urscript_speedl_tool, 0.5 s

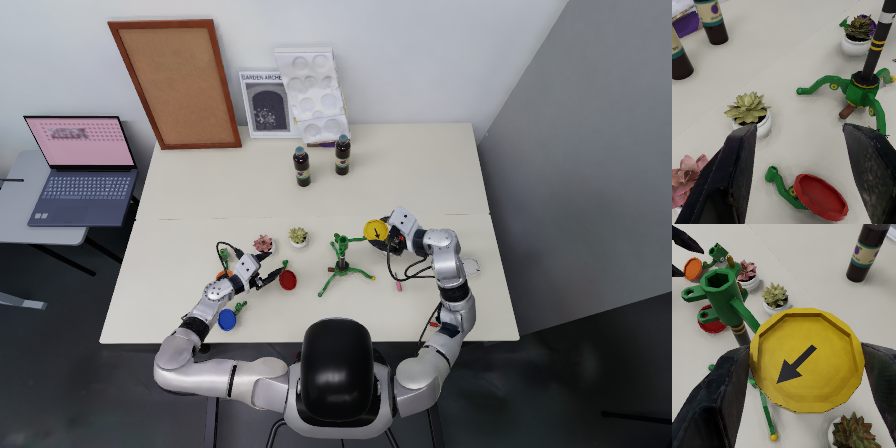R 108 775 362, -77 49 41, 48 1 88, 61. L -162 876 318, 73 31 61, 63 5 -78, 49. Camera 1030, 0 90 44, 100 -1 0

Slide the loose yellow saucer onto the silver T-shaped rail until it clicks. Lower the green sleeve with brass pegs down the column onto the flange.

speedl(in_tool([-0.023, 0.001, 0.014, 0.00, 0.00, 0.01]), a=5) # right
rq_move(191) # right
speedl(in_tool([0.000, 0.000, 0.000, 0.00, 0.00, 0.00]), a=5) # left
rq_move(101) # left
